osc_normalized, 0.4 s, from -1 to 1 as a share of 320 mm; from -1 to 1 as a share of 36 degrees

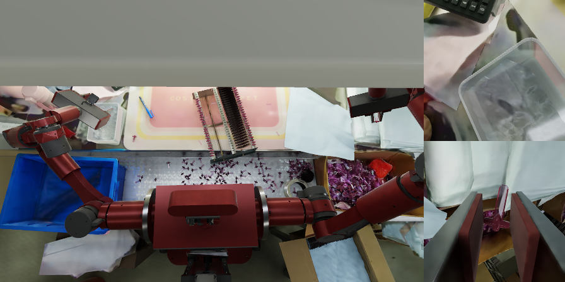R 357 -636 302, -21 -53 -82, 2 -84 54, 17. L 448 413 279, 58 -2 -81, -50 -80 -34, 92. Base. Camera 65 -20 1036, 28 -1 -96, -2 -100 0

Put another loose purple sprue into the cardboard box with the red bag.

[-0.431, -0.197, -0.100, 0.150, 0.352, -0.188, 1.00, 0.000, 0.000, 0.000, 0.000, 0.000, 0.000, -1.00, 0.000, 0.000, -0.009]
